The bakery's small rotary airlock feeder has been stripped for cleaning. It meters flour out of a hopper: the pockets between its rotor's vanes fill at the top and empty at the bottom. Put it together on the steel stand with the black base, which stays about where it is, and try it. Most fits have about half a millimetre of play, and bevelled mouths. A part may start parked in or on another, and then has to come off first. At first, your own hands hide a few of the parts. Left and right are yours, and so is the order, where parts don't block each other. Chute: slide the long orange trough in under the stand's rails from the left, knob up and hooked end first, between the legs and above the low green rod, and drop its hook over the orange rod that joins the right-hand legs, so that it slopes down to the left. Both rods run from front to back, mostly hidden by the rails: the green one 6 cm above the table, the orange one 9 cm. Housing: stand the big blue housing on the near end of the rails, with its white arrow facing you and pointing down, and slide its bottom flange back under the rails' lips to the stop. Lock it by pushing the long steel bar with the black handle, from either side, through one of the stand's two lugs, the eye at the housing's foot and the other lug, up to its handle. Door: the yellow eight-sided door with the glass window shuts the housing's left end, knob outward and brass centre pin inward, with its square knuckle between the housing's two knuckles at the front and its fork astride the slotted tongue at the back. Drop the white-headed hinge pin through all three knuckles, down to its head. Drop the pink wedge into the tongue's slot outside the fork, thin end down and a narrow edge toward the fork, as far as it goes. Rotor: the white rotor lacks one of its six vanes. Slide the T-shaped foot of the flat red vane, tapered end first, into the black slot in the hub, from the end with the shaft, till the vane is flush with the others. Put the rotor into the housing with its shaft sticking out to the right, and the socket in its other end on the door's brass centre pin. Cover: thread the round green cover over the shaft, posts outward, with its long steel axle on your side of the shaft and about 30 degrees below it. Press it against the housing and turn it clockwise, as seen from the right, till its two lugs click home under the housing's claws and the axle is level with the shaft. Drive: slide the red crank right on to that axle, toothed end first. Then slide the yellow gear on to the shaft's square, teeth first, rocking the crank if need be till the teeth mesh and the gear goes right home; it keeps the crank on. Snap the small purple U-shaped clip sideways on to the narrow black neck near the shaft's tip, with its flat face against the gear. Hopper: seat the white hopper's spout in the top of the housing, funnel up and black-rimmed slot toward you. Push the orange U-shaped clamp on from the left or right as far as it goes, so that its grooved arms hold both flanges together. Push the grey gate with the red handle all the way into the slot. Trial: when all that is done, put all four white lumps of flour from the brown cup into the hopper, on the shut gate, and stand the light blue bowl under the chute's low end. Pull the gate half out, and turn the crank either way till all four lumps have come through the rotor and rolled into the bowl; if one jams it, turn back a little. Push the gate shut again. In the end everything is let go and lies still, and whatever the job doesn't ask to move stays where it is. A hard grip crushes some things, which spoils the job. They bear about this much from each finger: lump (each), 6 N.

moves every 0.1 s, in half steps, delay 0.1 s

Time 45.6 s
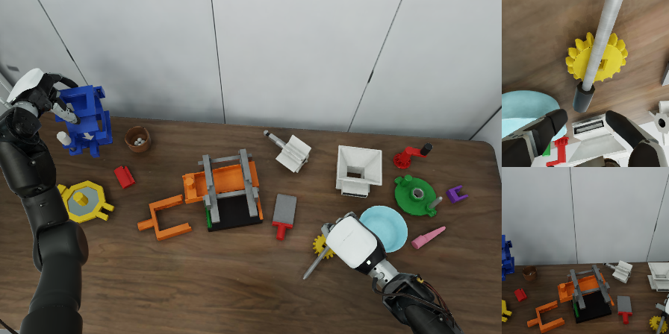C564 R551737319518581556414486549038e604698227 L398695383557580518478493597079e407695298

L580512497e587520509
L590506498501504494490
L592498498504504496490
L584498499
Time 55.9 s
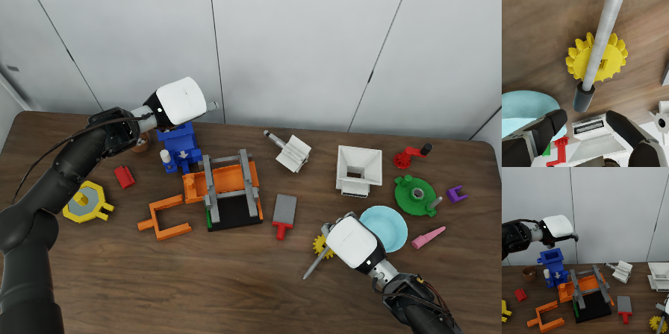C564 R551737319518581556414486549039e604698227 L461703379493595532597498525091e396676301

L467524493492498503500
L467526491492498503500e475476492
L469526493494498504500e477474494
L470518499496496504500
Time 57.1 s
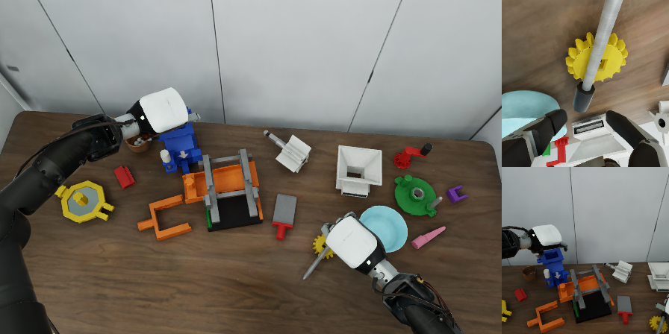C564 R551737319518581556414486549039e604698227 L451710376490597524596503527091e388668299

L494502503e500488502
L492502503
L492500505
L494500503
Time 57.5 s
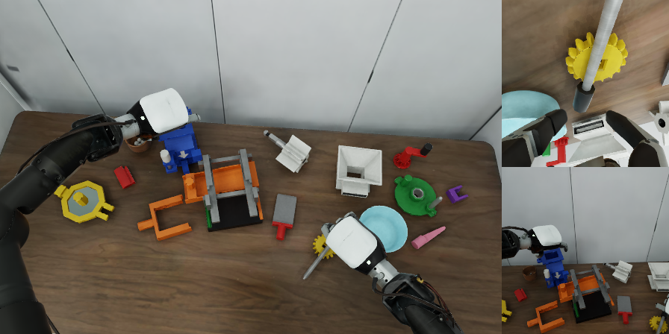C564 R551737319518581556414486549039e604698227 L451710376491597524596503526091e388667299

hold
hold
hold
hold
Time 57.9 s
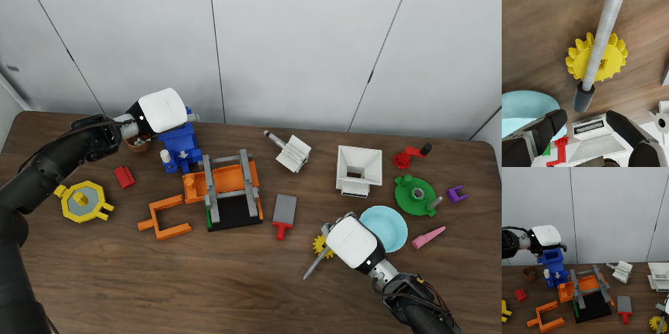C564 R551737319518581556414486549039e604698227 L450711376490597524596503527091e388667299

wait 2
L498514504
L497526510
L495536510
L499542506498500500500
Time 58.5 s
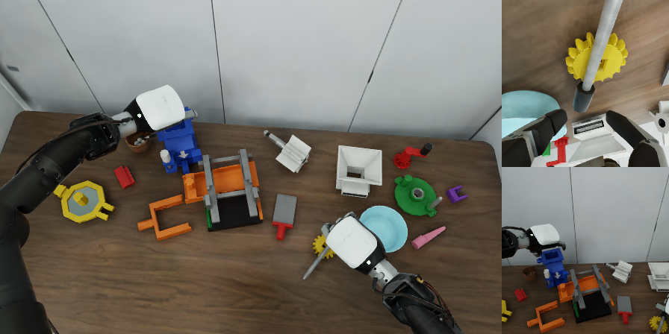C564 R551737319518581556414486549039e604698227 L449711379491596525596501529091e388667299

L500538500e508496505
L500532498e506488505
L494526501
L499514506
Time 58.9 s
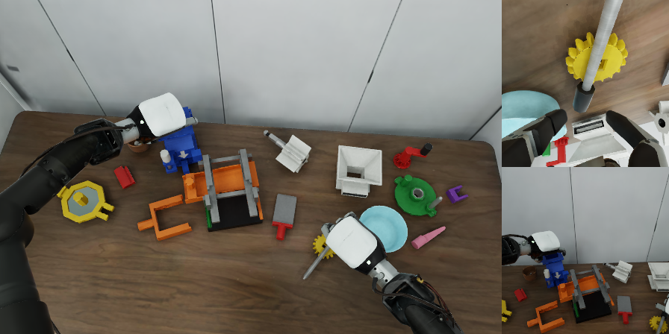C564 R551737319518581556414486549039e604698227 L448718379491597523596502528091e390668300

L502510504500500500460
L502508498500500500460
L502506496500502500460
L502504498500500500460e502492502
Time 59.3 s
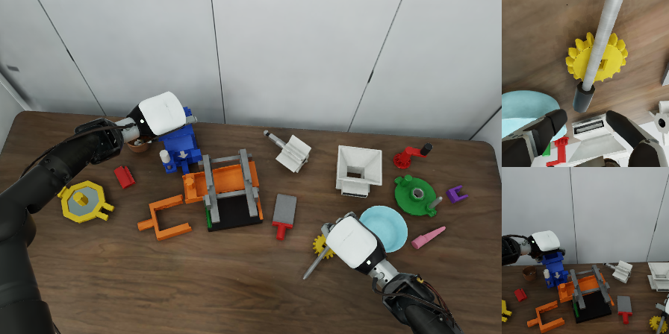C564 R551737319518581556414486549039e604698227 L448719380491597524596501529086e391668301

L504504498500500500460e502492504
L500486498
L500464498
L504450498
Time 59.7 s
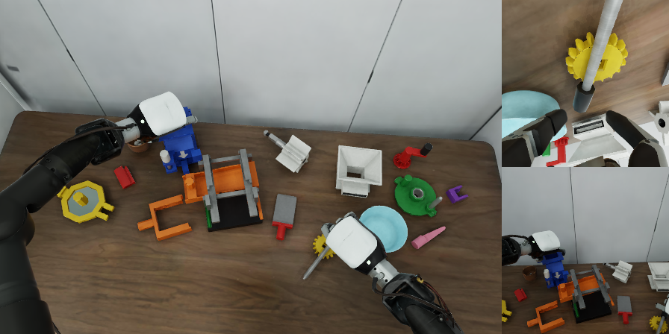C564 R551737319518581556414486549039e604698227 L448718380490597524596502529086e391666301

L504436502
L507444507e498458504
L509460507504502496490e502470504
L507476507
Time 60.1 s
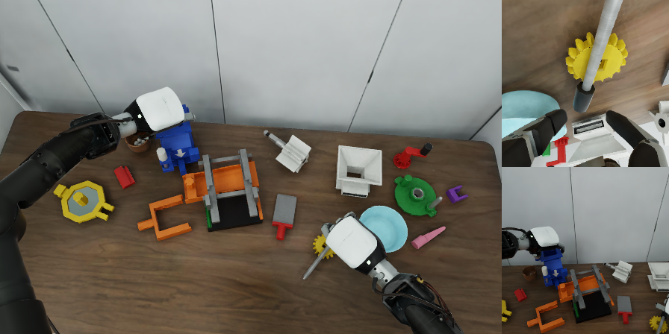C564 R551737319518581556414486549039e604698227 L448713379490597522596504528086e390662301

L506482505
L506482503
L506482503
L506484503
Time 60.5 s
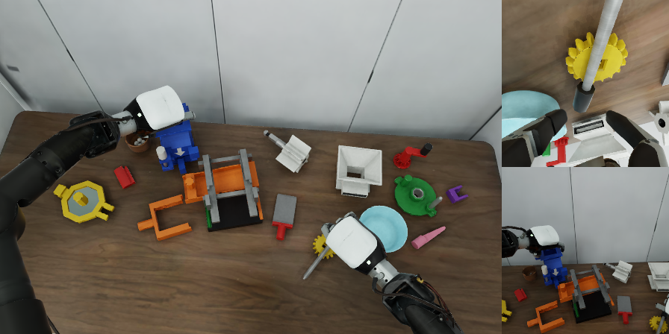C564 R551737319518581556414486549039e604698227 L448712379489597523596504528086e390661301

L504490502
L502494500
hold
hold
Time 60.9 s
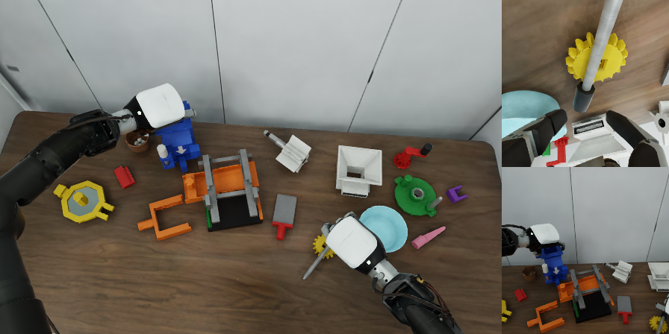C564 R551737319518581556414486549039e604698227 L449711379490597523596503528086e389659301

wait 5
L494458495506498501490
L487418487510496503490
L489382487514494503490
L497368488516492501490
L520378470512494497490
